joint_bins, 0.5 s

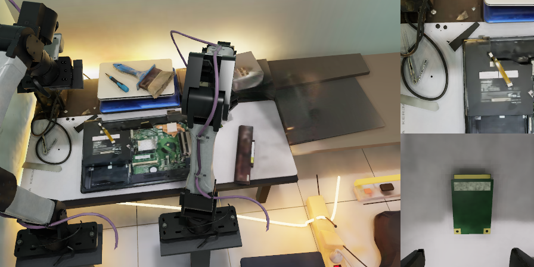R joints -16 108 73 -56 0 -43, 321 -274 54, -1 0 -100, 45 -89 0, 50. L joints -16 76 91 -80 -7 -14, 273 121 297, 45 0 -89, -1 -100 -1, 90. Camera -380 -131 952, 58 -8 -81, -12 -99 0

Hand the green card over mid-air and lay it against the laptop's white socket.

128 134 121 141 128 128 143 128 128 128 128 128 128 255
